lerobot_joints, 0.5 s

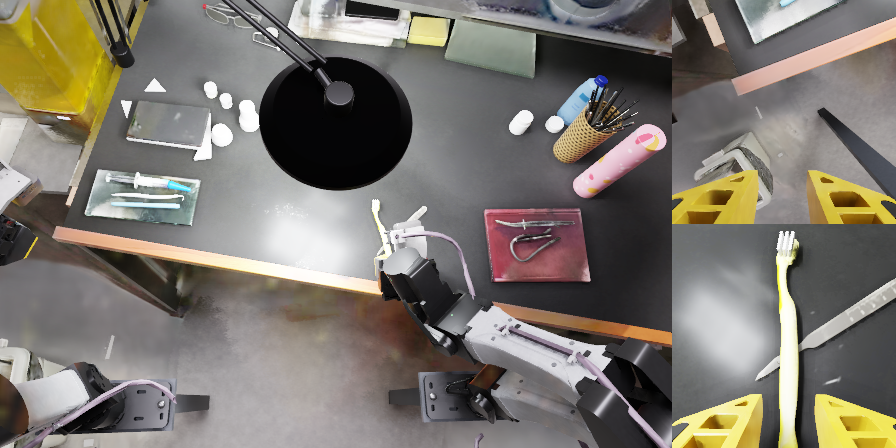R joints 42 72 16 4 20 25, 238 -171 35, 67 14 -73, 19 -98 -2, 25. L joints 32 81 70 -72 14 62, 240 415 169, 22 -14 -97, -50 -86 1, 23. Camera 1 -1 873, 34 -7 -94, -3 -100 7
{"right_j1.pos": 42.0, "right_j2.pos": 71.5, "right_j3.pos": 16.1, "right_j4.pos": 4.3, "right_j5.pos": 20.3, "right_j6.pos": 24.5, "right_grip.pos": 27, "left_j1.pos": 31.7, "left_j2.pos": 81.2, "left_j3.pos": 69.7, "left_j4.pos": -72.1, "left_j5.pos": 13.8, "left_j6.pos": 61.6, "left_grip.pos": 25}

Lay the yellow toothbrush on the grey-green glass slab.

{"right_j1.pos": 42.2, "right_j2.pos": 78.8, "right_j3.pos": 18.1, "right_j4.pos": 5.7, "right_j5.pos": 20.6, "right_j6.pos": 26.3, "right_grip.pos": 26, "left_j1.pos": 31.7, "left_j2.pos": 81.2, "left_j3.pos": 69.7, "left_j4.pos": -72.1, "left_j5.pos": 13.8, "left_j6.pos": 61.6, "left_grip.pos": 24}
